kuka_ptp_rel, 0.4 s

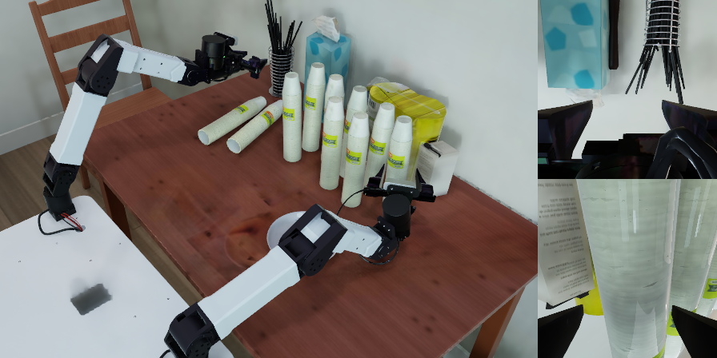R joints -5 167 126 57 -42 11, 693 -216 119, 75 63 21, -65 76 3, 80. L joints -4 122 92 21 -12 -4, 638 311 238, 97 17 -16, -17 98 -3, 77. Camera -237 -854 988, 48 60 -64, 78 -62 0

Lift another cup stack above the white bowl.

R: PTP_REL {A1 0.06, A2 -0.21, A3 -0.58, A4 0.31, A5 0.39, A6 -0.13}
R: GRIP(80.1)
L: GRIP(77.9)
